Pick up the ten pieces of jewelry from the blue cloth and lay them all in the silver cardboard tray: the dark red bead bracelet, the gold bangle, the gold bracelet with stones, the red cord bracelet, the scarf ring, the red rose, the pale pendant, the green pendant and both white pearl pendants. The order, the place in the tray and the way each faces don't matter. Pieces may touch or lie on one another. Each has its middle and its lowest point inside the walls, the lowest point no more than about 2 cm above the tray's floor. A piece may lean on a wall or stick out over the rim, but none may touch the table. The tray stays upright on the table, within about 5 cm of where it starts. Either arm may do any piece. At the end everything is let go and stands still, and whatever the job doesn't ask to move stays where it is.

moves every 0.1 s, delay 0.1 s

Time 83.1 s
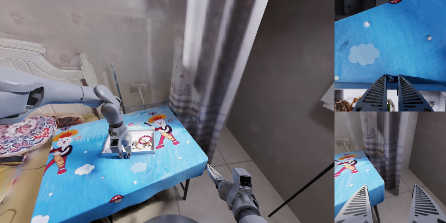C536 R564641339515545588599499484119e548581180 L442666366503600500400503493029e422524315 E500536

hold
hold
L500500500500499500471
L500500500500499500471
L500500500500500500488
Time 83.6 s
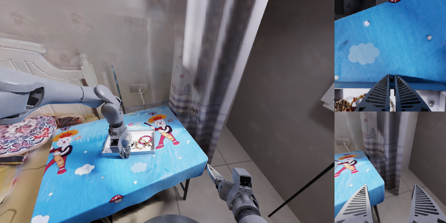C536 R564641339515545588599499484119e548581180 L442666367502600501400502493011e422524315 E500536

L501500499499500500490
L501500499499500500490
L502500499500500500490
L501489496
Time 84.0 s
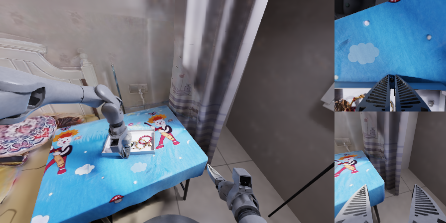C536 R564641339515545588599499484119e548581180 L442666366502600500400502493011e421522315 E500536

L501477495
L497465499
L493459502
L485476520
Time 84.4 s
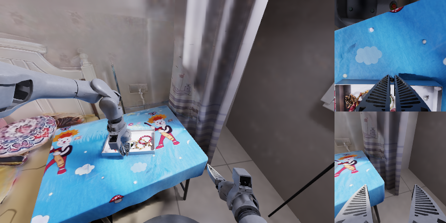C536 R564641339515545588599499484119e548581180 L442654365503600500400503493011e420519314 E500536

L480495538500499500490
L484522529
L493541511
L498535500
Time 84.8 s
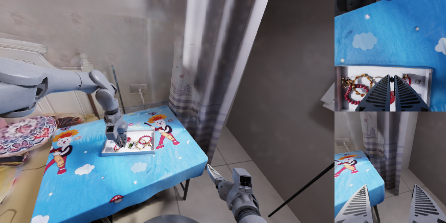C536 R564641339515545588599499484119e548581180 L437661376503600501400503491011e428523318 E500536

L500522497
L499509498
L498503499
L498501501
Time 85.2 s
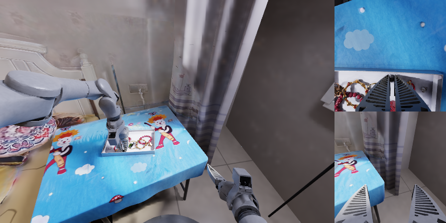C536 R564641339515545588599499484119e548581180 L437664375503600500400503491011e432528319 E500536

L498501501
L498501501
L498500500
hold
hold
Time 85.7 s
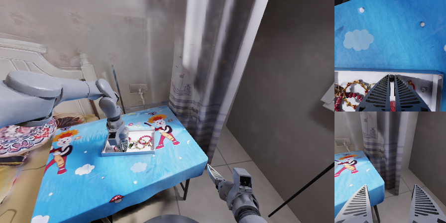C536 R564641339515545588599499484119e548581180 L437665375503600500400503492011e432528319 E500536

L498500502
L498500501
hold
hold
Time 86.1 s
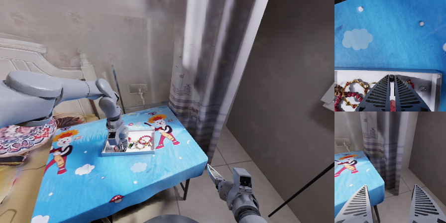C536 R564641339515545588599499484119e548581180 L437665375503600500400503492011e432528319 E500536

hold
hold
L500500501500500500514
L500499501500500500509
L501490500500500500508
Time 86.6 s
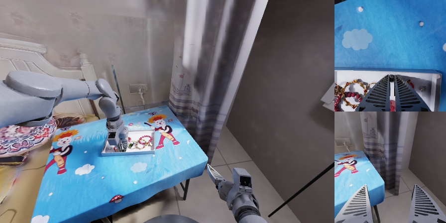C536 R564641339515545588599499484119e548581180 L436664376503600500400503492019e431527318 E500536

L501481499
L500463501
L498449502
L488440505
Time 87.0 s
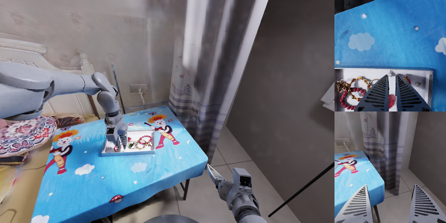C536 R564641339515545588599499484119e548581180 L436652375502600500400502492019e427520317 E500536

L479439506
L460459508
L445478510
L443494507
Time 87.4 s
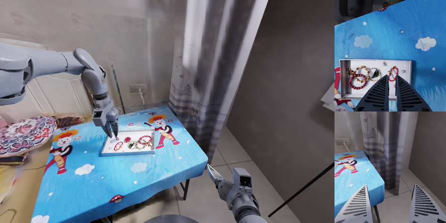C536 R564641339515545588599499484119e548581180 L421634379502600502400502492019e427514316 E500536

L453501503
L464501505e545527514
L470499506e541533512
L482491515e527522507
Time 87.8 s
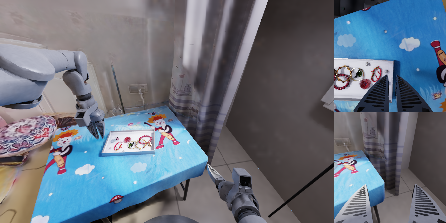C536 R564641339515545588599499484119e548581180 L407638376503600498401502490019e436519319 E500536

L492486520503502500500e515510503
L502493513e503497501
L500502498e496496500
L494504494497498500500
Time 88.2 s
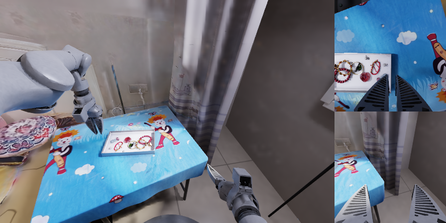C536 R565641339515545588599499484119e548581180 L405634382502600502400503492019e441523320 E500536

L498502497
hold
hold
hold
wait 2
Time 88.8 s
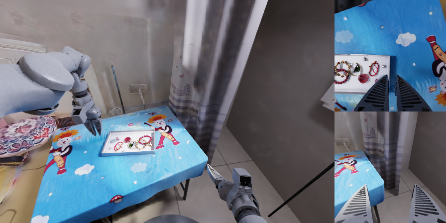C536 R564641339515545588599499484119e548581180 L405635381502600502400503492019e441524320 E500536

hold
hold
hold
hold
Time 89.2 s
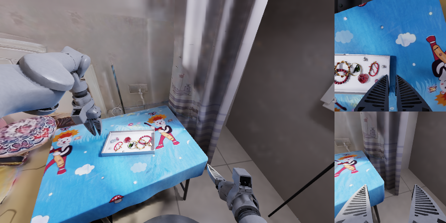C536 R564641339515545588599499484119e548581180 L405635381502600502400503492019e441524320 E500536

hold
hold
hold
hold
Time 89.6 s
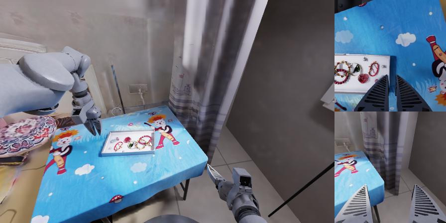C536 R564641339515545588599499484119e548581180 L405635381502600502400503492019e441524320 E500536

done
